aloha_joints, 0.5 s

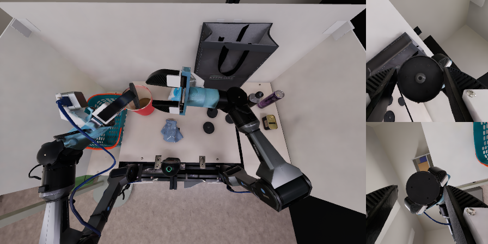R joints 22 89 -80 95 64 13, 281 67 414, 7 100 5, -32 7 -95, 73. L joints 10 51 -51 -94 57 36, 267 128 424, 67 -73 11, -51 -35 79, 72. Camera 110 -25 690, 28 0 -96, 1 -100 0
[0.172, 0.895, -0.898, -1.643, 0.992, 0.626, 0.76, 0.375, 1.557, -1.402, 1.660, 1.113, 0.226, 0.77]

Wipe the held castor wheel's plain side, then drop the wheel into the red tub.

[0.076, 0.933, -0.886, -1.429, 1.007, 0.703, 0.59, 0.344, 1.604, -1.312, 1.665, 1.110, -0.067, 0.30]
